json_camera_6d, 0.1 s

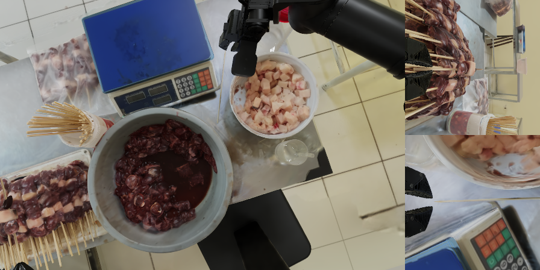R 82 -266 675, -12 -6 99, -98 -13 -12, 14. L -454 332 559, -28 -85 45, 95 -31 1, 6. Camera 735, -2 -7 -100
{"right": {"position": [0.082, -0.266, 0.675], "rotation": [-0.136, 0.990, 0.042, -0.984, -0.130, -0.125], "gripper": 0.014}, "left": {"position": [-0.454, 0.332, 0.559], "rotation": [-0.135, -0.430, -0.893, 0.950, -0.311, 0.006], "gripper": 0.006}}

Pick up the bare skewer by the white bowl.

{"right": {"position": [0.080, -0.260, 0.705], "rotation": [-0.136, 0.990, 0.031, -0.982, -0.130, -0.137], "gripper": 0.013}, "left": {"position": [-0.453, 0.332, 0.559], "rotation": [-0.140, -0.426, -0.894, 0.950, -0.311, -0.001], "gripper": 0.025}}
